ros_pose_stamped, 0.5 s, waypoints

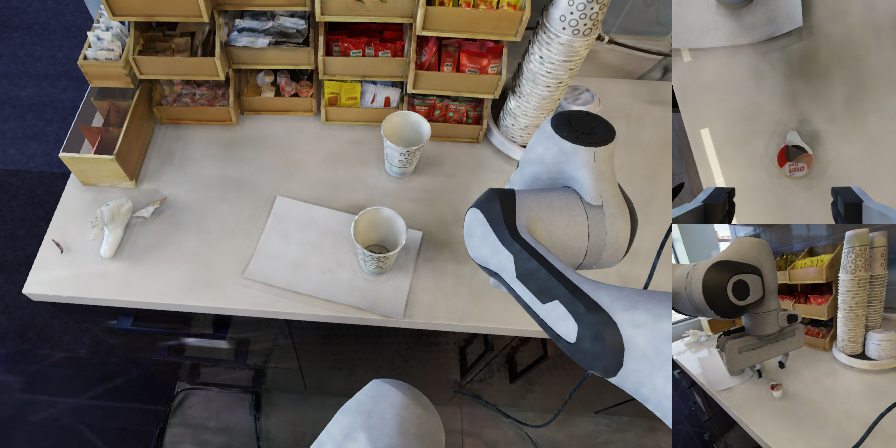R 378 -232 94, -2 1 -100, 96 -28 -2, 54. Camera -6 4 804, 49 5 -87, 9 -100 0
pose: {position: {x: 0.3775, y: -0.2322, z: 0.0935}, orientation: {x: -0.801, y: -0.598, z: 0.007, w: 0.011}}
gripper: {position: 0.0540}

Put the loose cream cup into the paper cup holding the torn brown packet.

pose: {position: {x: 0.3865, y: -0.2388, z: 0.0793}, orientation: {x: -0.789, y: -0.614, z: 0.002, w: -0.003}}
gripper: {position: 0.0545}
